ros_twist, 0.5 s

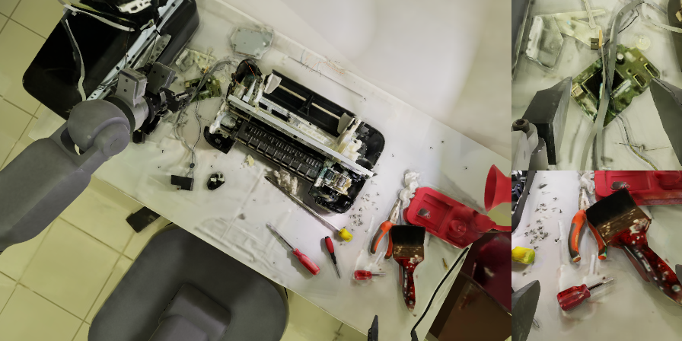R 295 -339 164, 78 20 -60, 24 -97 0, 88. L 466 379 114, 61 4 -79, 12 -99 4, 51. Camera 360 93 928, 4 3 -100, 58 -81 1

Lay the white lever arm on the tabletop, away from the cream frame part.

right_twist: {linear: {x: 0.000, y: 0.000, z: 0.000}, angular: {x: 0.00, y: 0.00, z: 0.00}}
right_gripper: {position: 0.088}
left_twist: {linear: {x: 0.118, y: 0.019, z: -0.059}, angular: {x: -0.03, y: 0.28, z: 0.32}}
left_gripper: {position: 0.027}
